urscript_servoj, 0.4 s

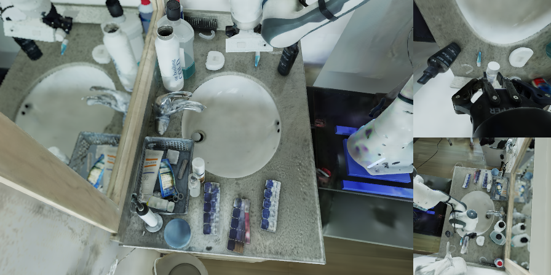R joints -16 5 -6 -130 -37 132 90, 464 -279 127, -11 -42 -90, 99 2 -13, 35. Camera 518 457 788, 5 -46 -89, -99 -12 0
servoj([-0.2783, 0.0802, -0.1105, -2.2684, -0.6482, 2.3016, 1.5622])
rq_move(155)

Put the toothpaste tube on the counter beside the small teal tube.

servoj([-0.2883, 0.2345, -0.1347, -2.2463, -0.7173, 2.4284, 1.6126])
rq_move(254)
